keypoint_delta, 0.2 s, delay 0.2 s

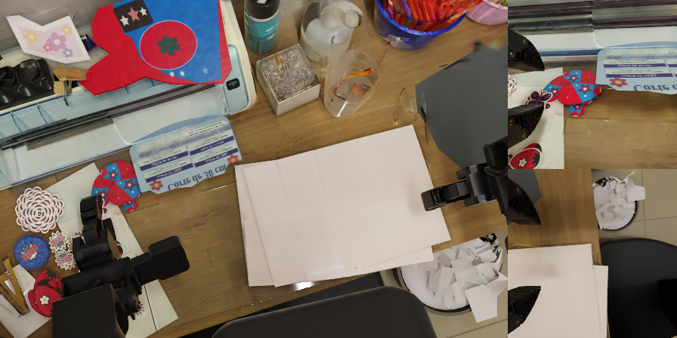R 318 1087 144, -15 99 -3, -97 -16 -21, 72. L -256 1117 122, -20 76 62, 24 65 -72, 40. Camera 1172, 0 98 17, 100 0 0

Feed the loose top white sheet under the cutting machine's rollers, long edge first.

R521498504510495502517507508 L500500500499497503501503497
